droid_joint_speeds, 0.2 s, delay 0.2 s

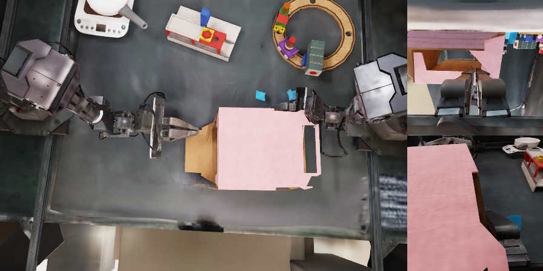R joints 14 34 73 18 -97 8, -15 -129 46, 7 98 -18, 100 -7 -3, 2. L joints -20 32 57 -20 -86 1, -74 46 64, 0 -100 -6, 100 0 -1, 0. Camera -259 20 928, 20 0 -98, 6 -100 1

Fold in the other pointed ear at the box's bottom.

[0.00, 0.00, 0.00, 0.00, 0.00, 0.00, 1.00, -0.60, -0.08, -0.25, -0.70, 0.31, 0.22, 1.00]
